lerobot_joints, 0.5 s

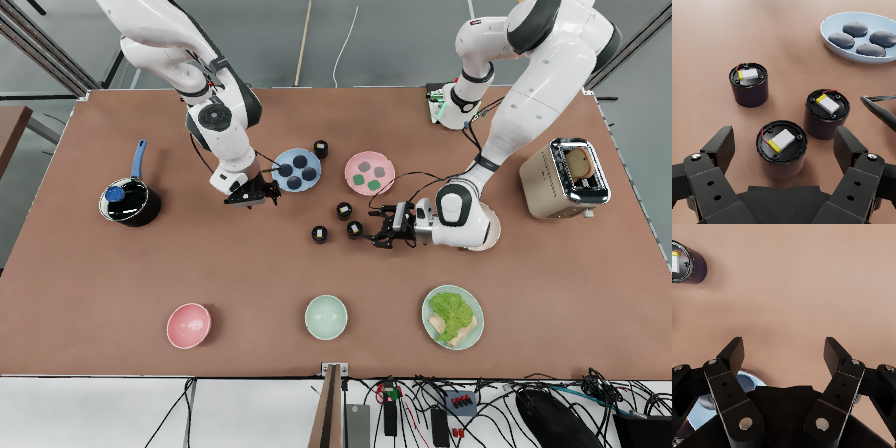R joints 18 8 15 -131 -8 146 30, 474 -226 158, 14 3 -99, 16 -99 0, 79. L joints -1 41 -24 -104 -58 126 130, 532 116 112, -25 -82 -51, -96 28 1, 79. Camera 822 24 940, -33 -1 -94, 0 100 -1
{"right_j1.pos": 17.5, "right_j2.pos": 7.8, "right_j3.pos": 15.1, "right_j4.pos": -130.8, "right_j5.pos": -8.3, "right_j6.pos": 145.7, "right_j7.pos": 29.9, "right_grip.pos": 91, "left_j1.pos": -0.8, "left_j2.pos": 41.0, "left_j3.pos": -24.0, "left_j4.pos": -104.0, "left_j5.pos": -58.4, "left_j6.pos": 125.9, "left_j7.pos": 129.6, "left_grip.pos": 90}

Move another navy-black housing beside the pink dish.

{"right_j1.pos": 17.5, "right_j2.pos": 7.8, "right_j3.pos": 15.1, "right_j4.pos": -130.8, "right_j5.pos": -8.3, "right_j6.pos": 145.7, "right_j7.pos": 29.9, "right_grip.pos": 91, "left_j1.pos": -7.3, "left_j2.pos": 29.5, "left_j3.pos": -27.6, "left_j4.pos": -118.7, "left_j5.pos": -78.2, "left_j6.pos": 152.1, "left_j7.pos": 108.7, "left_grip.pos": 90}
